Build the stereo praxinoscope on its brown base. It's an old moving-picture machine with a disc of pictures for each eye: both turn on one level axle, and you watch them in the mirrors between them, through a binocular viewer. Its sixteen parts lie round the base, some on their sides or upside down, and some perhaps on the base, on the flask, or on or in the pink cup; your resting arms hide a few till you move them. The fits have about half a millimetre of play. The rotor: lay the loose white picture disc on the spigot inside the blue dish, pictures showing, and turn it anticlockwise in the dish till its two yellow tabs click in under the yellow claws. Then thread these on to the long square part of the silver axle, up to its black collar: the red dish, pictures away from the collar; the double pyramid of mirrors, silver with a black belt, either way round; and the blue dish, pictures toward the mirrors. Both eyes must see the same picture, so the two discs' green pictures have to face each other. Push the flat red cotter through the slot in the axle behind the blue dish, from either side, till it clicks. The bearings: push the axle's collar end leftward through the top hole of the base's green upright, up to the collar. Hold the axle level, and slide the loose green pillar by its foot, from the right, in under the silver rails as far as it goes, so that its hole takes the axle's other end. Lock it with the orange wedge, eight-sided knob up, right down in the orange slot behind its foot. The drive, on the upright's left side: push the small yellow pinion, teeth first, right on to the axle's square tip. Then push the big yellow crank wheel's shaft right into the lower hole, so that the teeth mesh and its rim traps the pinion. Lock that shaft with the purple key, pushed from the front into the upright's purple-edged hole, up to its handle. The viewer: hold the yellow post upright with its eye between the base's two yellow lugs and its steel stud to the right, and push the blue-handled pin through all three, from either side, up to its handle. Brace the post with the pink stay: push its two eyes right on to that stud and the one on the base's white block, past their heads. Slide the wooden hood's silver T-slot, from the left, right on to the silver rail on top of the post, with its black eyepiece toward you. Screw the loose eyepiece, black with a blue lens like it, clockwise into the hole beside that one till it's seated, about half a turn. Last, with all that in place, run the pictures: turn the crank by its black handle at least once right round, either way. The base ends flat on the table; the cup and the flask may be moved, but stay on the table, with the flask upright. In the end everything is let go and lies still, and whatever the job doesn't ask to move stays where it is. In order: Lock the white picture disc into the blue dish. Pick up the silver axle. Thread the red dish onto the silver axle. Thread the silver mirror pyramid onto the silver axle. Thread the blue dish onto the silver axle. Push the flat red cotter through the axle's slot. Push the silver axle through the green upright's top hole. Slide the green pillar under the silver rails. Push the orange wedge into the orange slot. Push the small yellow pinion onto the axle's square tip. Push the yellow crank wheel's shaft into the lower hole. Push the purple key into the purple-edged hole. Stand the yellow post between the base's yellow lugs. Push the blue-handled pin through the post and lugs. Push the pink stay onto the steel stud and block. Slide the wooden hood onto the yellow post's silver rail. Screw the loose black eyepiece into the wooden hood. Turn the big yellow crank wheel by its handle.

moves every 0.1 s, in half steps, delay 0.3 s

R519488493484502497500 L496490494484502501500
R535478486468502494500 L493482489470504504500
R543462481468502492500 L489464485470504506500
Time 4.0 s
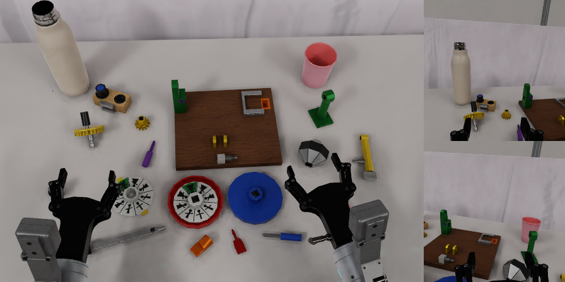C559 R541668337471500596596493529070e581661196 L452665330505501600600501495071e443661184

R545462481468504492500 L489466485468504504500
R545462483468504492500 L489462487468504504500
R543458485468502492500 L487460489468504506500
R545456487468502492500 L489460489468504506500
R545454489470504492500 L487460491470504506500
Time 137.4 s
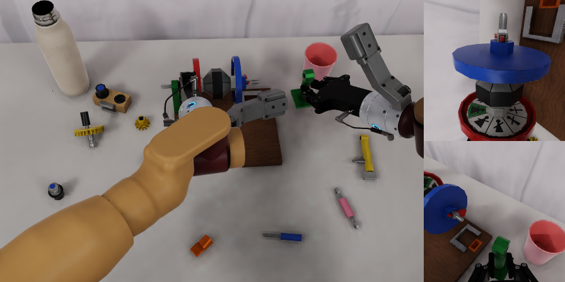C559 R541675381445551567577500564016e600627262 L488675380481556580504582444020e448620268

R472510504500508502490
R480508505500506502490
R484506503500504500490
R490508503
R494512502e488512497
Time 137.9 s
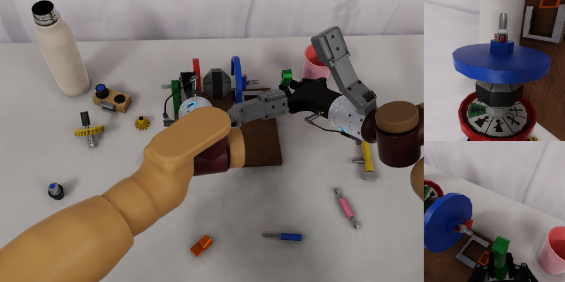C559 R534678383451550571582500557016e595630263 L488675380481556580504582444020e448620268

R498514502e488512497
R496514500
R496508500
hold
hold
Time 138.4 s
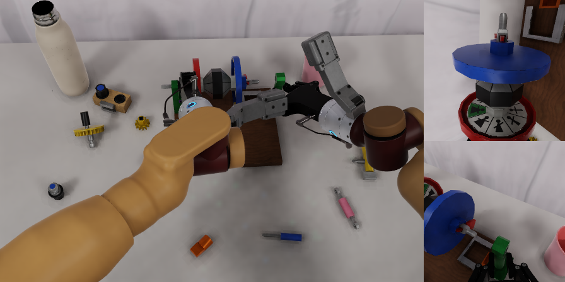C559 R532681383452551572583499556016e592632263 L488675380481556580504582444020e448620268

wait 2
R500500502500500502508
R498502500
R498502500
R496502500
R494500500
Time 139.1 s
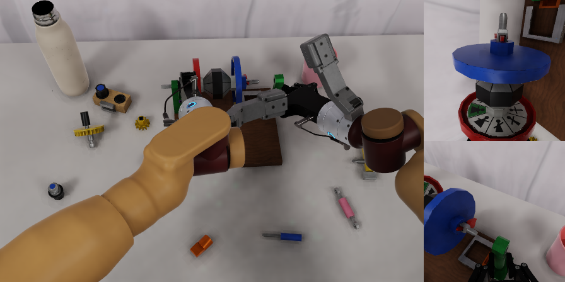C559 R532682383452550572583500556016e591632263 L488675380481556580504582444020e448620268

R492500499
R492500499
R492500499
R492500499
R492500499
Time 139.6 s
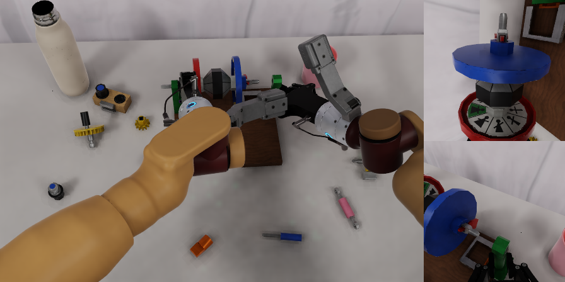C559 R530682383452550572583500556016e591632263 L488675380481556580504582444020e448620268

R490500499
R490500499
R488500499
R490500499
R492500499
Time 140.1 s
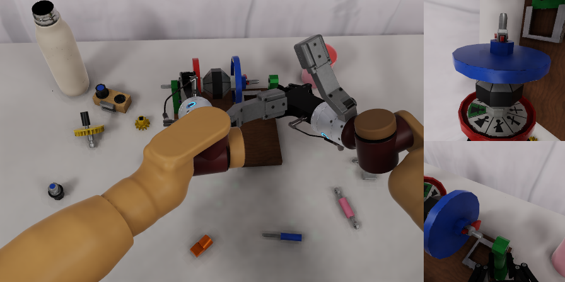C559 R529682383452550572583500556016e590633263 L488675380480556580504582444020e448620268

R492500499
R494500500
hold
hold
hold
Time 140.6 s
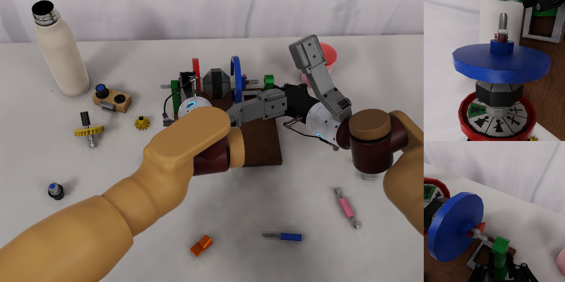C559 R527682383452550572583500556016e589633263 L488675380480556580504582444020e448620268

R496500500
R494500502502500500500
R486500499
R484500499
R484500499
R482500497
R482500497
R484500497
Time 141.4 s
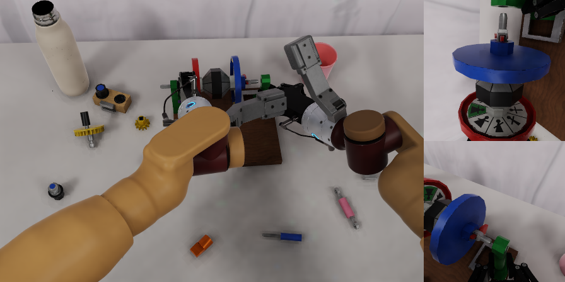C559 R525682383452550572583500556016e588633263 L487675380480556580504582444020e448620268

R486500497
R490500499
R490500499
R492500499
R496500500
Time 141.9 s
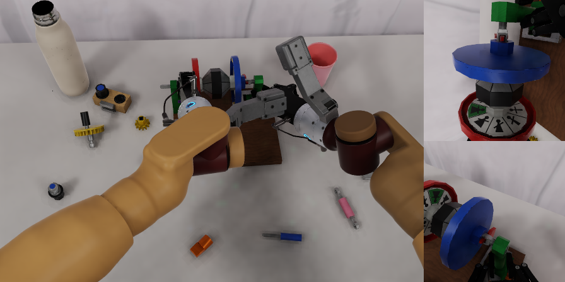C559 R522682383452550572583500556016e586633264 L487675380480556580504582444020e448620268

hold
hold
hold
R500500500500500500514 L502500500500502500515
R500500500500500500514 L502500500500502500515
R500500500500500500510 L500502500500500500512
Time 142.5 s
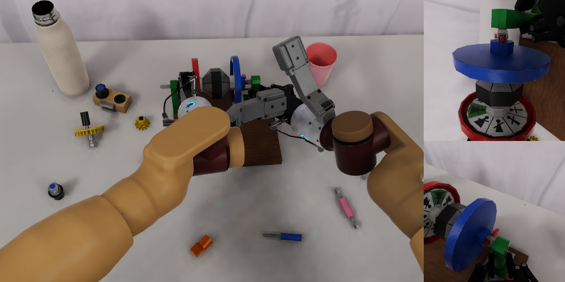C559 R521682382452550572583500556016e586633264 L487675380480556580504582444020e448620268

L498510496
L496510496
L498510496
L498508496
R507492490 L491500489
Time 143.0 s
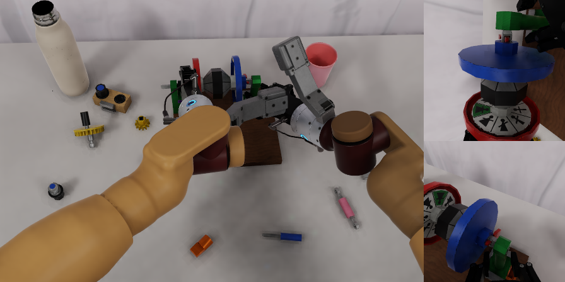C559 R521682382451550572583500556030e586633264 L488674381481555581504583444033e448620268

R513486481 L483490481
R520488477 L482486477
R520488477 L483484479
R528478466494502498500 L488480475497500492500
R541472455488504495500 L492474471493498481500
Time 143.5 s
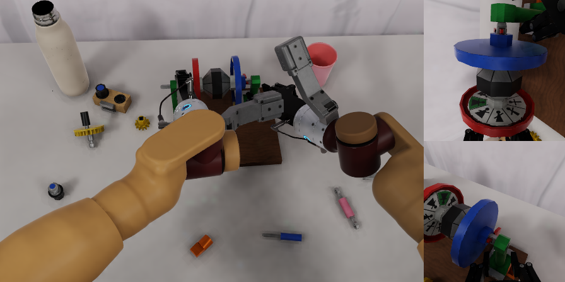C559 R522680380451550572583500556030e590634262 L485673377481556581504583444033e443619267

R543466453490506493500 L494468472494498478500
R543466453492504493500 L499476462492498477500
R541464453492502495500 L499486452492496477500
R547466457492504495500 L502490448492498477500
R545466455492504495500 L504496442490498477500
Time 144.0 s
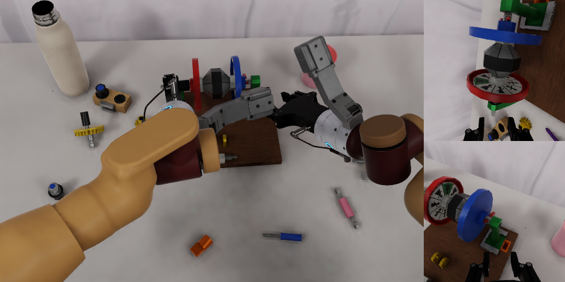C559 R531673369456557569584500554030e601633256 L482668369488563577517577439033e433619263

R545466453492504495500 L504498436489496479500
R545466457494504496500 L508502434489496479500
R547466457494504496500 L508506434489496479500
R547466455492504495500 L509510432489494481500
R547466457494504496500 L509510432489494481500
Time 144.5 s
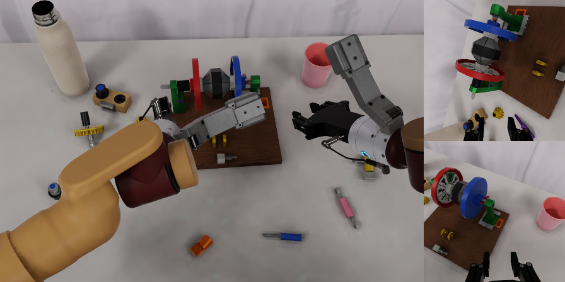C559 R542664357461564566586501551030e612630249 L483668354499572570533566433033e423621256

R547466457494504496500 L511512433489496481500
R549468455492506495500 L506512434491496485500
R547466457492506495500 L508516434491496485500
R545466457494504496500e542456473 L508520434489496485500
R547466457496502496500e548442467 L511522433487494483500
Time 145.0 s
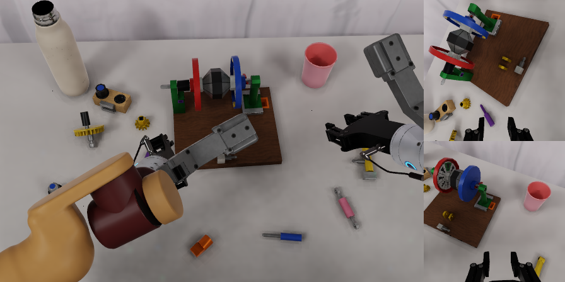C559 R552657347465570563588501548030e620626242 L486671338509577563547552429033e416623249

R553466460497504492500 L510522437487494483500
R532480476 L510526437485494483500
R510492495e515470493 L510528437485494483500e480508467
Re512470497 L508526442487494485500e480496473
R506498500 L505524454487494487500
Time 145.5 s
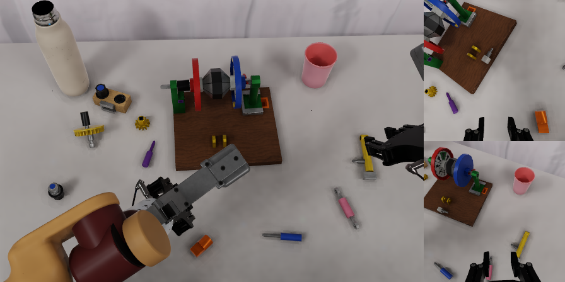C559 R563648336470574560589500545030e628617235 L489677319519583553558534426033e410627240

L507524462485494487500
L504518472489494487500
Re508480499 L503514478493496489500e484478495
Re508476499 L501510484494498494500e484470505
R504498500 L497508492494498498500
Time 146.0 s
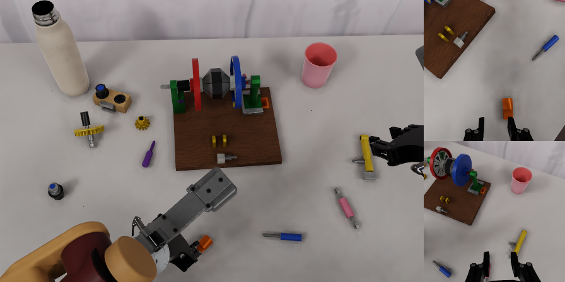C559 R563648336470574560589500545030e630613234 L491683308527586544565517426033e407628234

L501510492492496493500
L500512494492496493500
L498514494490496493500e494482504
Re506480498 L498512494491494491500e492478505
Re506478498 L494510498494496496500
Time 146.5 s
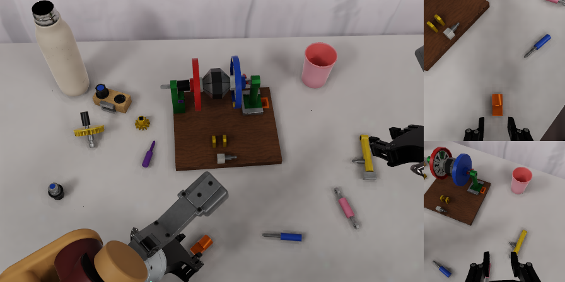C559 R563648335470574560589500545030e631611234 L492686304533586538568507427033e405625233

L496508498
hold
hold
hold
hold
